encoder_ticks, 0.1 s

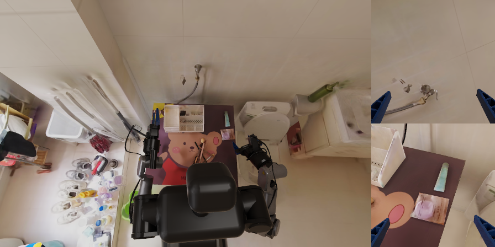R joints 17 -22 -32 -143 122 -72 72, 343 -301 166, 78 25 -57, 29 -96 -2, 101. L joints 0 15 -7 -122 -15 13 -8, 506 193 282, 98 -11 17, -20 -31 93, 101. Camera 36 49 1273, 37 -2 -93, -7 -100 -1
2242,1799,1685,421,3440,1232,2862,101,2043,2213,1970,659,1872,2197,1952,101

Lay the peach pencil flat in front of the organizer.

2242,1799,1685,421,3440,1232,2862,101,1884,2225,1868,692,2024,2349,1958,101
